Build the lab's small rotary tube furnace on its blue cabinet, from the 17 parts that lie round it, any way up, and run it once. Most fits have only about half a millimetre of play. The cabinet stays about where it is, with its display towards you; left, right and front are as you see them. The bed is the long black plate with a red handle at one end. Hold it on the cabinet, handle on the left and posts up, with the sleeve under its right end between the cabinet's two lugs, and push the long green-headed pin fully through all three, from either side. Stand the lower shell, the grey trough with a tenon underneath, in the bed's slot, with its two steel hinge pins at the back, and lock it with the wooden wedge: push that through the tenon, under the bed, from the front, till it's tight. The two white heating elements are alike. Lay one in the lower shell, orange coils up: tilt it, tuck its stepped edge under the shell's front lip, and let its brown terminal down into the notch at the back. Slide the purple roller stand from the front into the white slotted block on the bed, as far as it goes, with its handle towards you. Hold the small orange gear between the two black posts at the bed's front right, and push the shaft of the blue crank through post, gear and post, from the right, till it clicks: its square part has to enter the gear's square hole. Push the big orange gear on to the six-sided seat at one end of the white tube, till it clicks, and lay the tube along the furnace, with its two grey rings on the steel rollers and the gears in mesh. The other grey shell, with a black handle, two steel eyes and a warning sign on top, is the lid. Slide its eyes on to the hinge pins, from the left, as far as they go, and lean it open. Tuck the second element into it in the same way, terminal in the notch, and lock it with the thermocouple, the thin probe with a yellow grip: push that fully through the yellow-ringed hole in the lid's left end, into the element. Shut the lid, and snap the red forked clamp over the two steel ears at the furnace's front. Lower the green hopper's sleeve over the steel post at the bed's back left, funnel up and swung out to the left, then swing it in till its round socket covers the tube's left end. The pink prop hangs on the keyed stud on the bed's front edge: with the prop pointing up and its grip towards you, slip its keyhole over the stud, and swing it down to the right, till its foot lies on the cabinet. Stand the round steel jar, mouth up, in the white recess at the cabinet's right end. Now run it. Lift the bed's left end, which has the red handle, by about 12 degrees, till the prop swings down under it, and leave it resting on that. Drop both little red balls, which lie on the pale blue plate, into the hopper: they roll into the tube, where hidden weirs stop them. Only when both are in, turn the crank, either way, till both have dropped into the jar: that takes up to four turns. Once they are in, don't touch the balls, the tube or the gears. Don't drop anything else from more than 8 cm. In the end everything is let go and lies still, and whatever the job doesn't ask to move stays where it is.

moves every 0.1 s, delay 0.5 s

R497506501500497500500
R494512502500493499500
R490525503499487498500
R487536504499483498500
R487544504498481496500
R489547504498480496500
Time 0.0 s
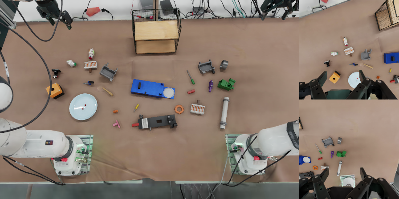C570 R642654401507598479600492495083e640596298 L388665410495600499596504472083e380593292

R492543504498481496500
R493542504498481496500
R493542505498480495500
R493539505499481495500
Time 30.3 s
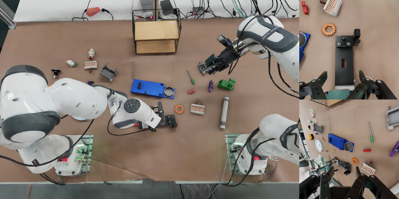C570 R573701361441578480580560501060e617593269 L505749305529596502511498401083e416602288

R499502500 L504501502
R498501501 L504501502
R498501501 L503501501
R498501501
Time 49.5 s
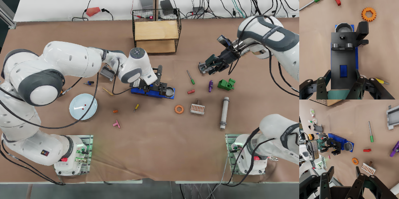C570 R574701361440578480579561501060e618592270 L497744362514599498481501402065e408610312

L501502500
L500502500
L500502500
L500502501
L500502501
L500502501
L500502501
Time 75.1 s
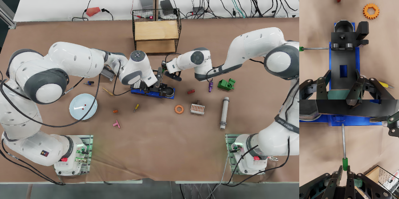C570 R522752399458584534415450518013e627631336 L497749362514599499481502402065e410613314

R503499500 L500506499
L500506499
R500502501 L500506499
R498502501 L500506499
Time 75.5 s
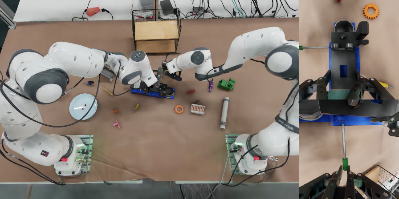C570 R523751399459584534414451517013e627630335 L497749362514599499481502402065e410613314

R497501500 L500506499
R497501500 L500506499
R497501500 L500506499
R497501500 L500506499
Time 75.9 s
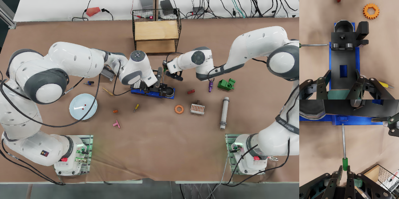C570 R524750399460585535414452517013e627628334 L497749362514599499481502402065e410613314

R497501500 L500506499
R497501500 L500506499
R497501500 L500506499
R497501501 L500506499
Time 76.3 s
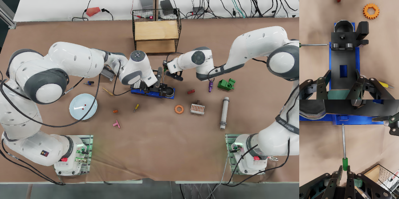C570 R524750399460585535414452517013e627628334 L497749362514599499481502402065e410613314

R498501501 L500506499
R498501502 L500506499
R498501502 L500506499
R499500501500500500490 L500506499
R499500500499500498490 L500506499
L500506499
R499500498 L500506499
R499500498 L500506499
R500500497 L500506499
R501500497 L500506499
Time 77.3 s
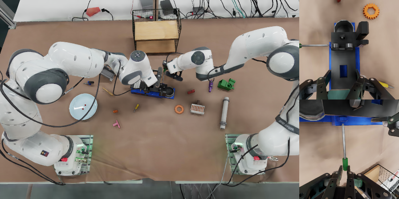C570 R524750399460585535414452518013e627628334 L497749362514599499481502402065e410613314

R501500497 L500506499
R501500497 L500506499
R501500496 L500506499
R502500496 L500506499
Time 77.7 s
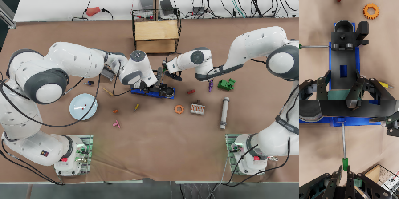C570 R523750398460585535414452520013e627628334 L497749362514599499481502402065e410613314

R502500495 L500506499
R502500495 L500506499
R502500494 L500506499
R502500493 L500506499
R502500492 L500506499
R501500491 L500506499
R501500490 L500506499
R501500490 L500506499
R501500490 L500506499
R501500490 L500506499
R501500490 L500506499
R501499490 L500506499
R500497491 L500506499
R501497494 L500506499
R503496500 L500506499
R503496501 L500506499
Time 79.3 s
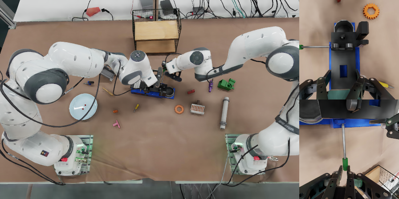C570 R523751398461585534414453519013e626628334 L497749362514599499481502402065e410613314

R502497501 L500506499
R502497501 L500506499
R502498501 L500506499
R502498501 L500506499
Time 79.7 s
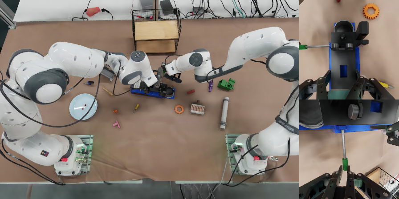C570 R522751395462586534413454518013e626628334 L497749362514599499481502402065e410613314

R501499501 L500506499
L500506499
L500506499
L500506499
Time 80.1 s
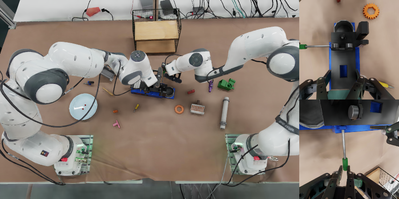C570 R523750395462586534413454518013e626627333 L497749362514599499481502402065e410613314

L499505499
L499504499
L499502499
L499501500
R500500500 L499499500
R499500499 L499498500
R499500497500500499490 L499498500
R499501496 L499498500
R498501495 L499498500
R498501493499500498490 L499498500
R498501492 L499498500
R497501491 L499498500
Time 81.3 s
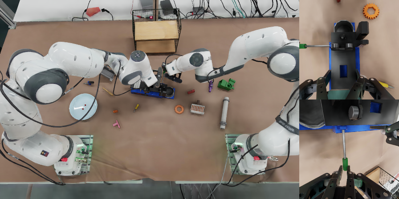C570 R523750395462586534413454518013e626627333 L497749362514599499481502402065e410613314

R497501489498500497490 L499498500
R497502488498500497490 L499498500
R497502488498500497490 L499498500
R497502488498500498490 L499498500
R497502488497500498490 L499498500
R497502489497500498490
R497502489498500498490
R497502490
R497501493
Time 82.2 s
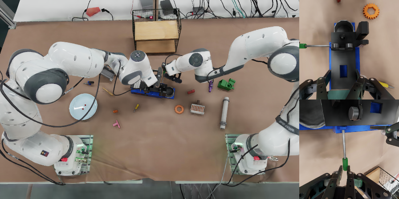C570 R523750395463586535413455518013e626626333 L497749362514599499481502402065e410613314

hold
R501500508
R502499509
R502499509
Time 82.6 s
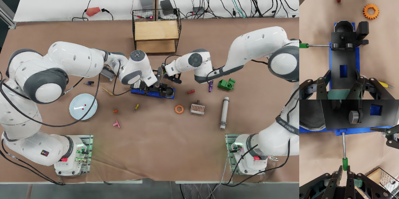C570 R523750393464587534412456519013e626626333 L497749362514599499481501402065e409613314

R501500509
R501500508
R501500506
R500501503
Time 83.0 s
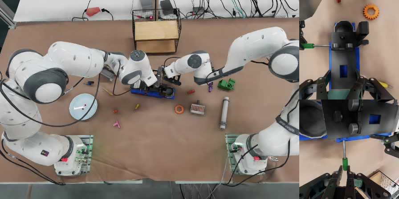C570 R522750390464588532412457519013e626626332 L497749362514599498482501402065e409613314

hold
R498501499
R498501498
R498501498
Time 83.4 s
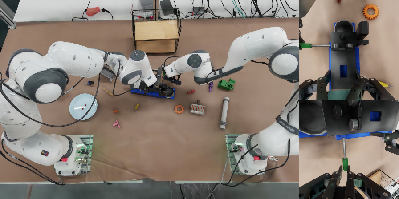C570 R522750391464587533412457519013e626626332 L497749362514599498481501402065e409613314

R498502498
R499502498 L500500499
R499501498 L500502499
R499501498 L500503499
R499501498 L500505499
R499501499 L500505499500500500515
R499501499 L500505499500500500515
R499501499 L500505499500500500515
R499501499 L500505499500500500510
R499501499 L500505498
